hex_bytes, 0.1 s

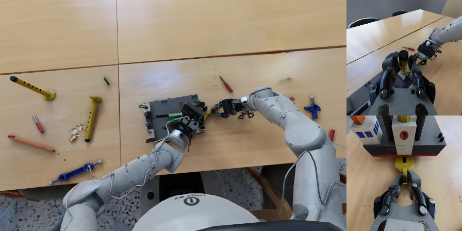R 197 885 203, -89 44 -15, -17 -1 99, 10. L 113 706 185, 55 21 81, 83 -2 -56, 23. Camera 909, 0 98 21, 100 0 0

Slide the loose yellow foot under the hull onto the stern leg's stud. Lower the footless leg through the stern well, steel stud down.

8077FF815800800800FFF7FE7F7804800800800FFF
